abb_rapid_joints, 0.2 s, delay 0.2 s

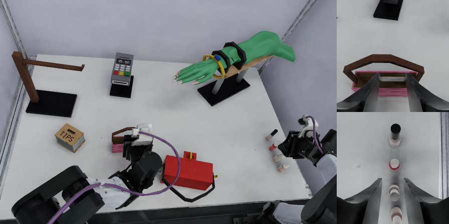R joints -44 70 38 -16 -32 -31, 269 -458 91, 78 0 -62, 0 -100 0, 32. L joints -55 82 21 48 -58 -11, 298 132 121, 99 7 -11, 7 -100 -1, 39. Camera -118 200 859, 56 -21 -80, -11 -98 18
T_ROB_R: MoveAbsJ [-43.9,70.5,37.8,-16.0,-32.0,-31.2], vmax, fine, tool0;
T_ROB_R: g_MoveTo 32.1;
T_ROB_L: MoveAbsJ [-54.8,82.3,21.4,48.0,-58.5,-11.0], vmax, fine, tool0;
T_ROB_L: g_MoveTo 39.1;

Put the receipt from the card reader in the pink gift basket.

T_ROB_R: g_MoveTo 31.5;
T_ROB_L: MoveAbsJ [-54.6,81.9,21.4,48.9,-56.9,-11.2], vmax, fine, tool0;
T_ROB_L: g_MoveTo 32.6;
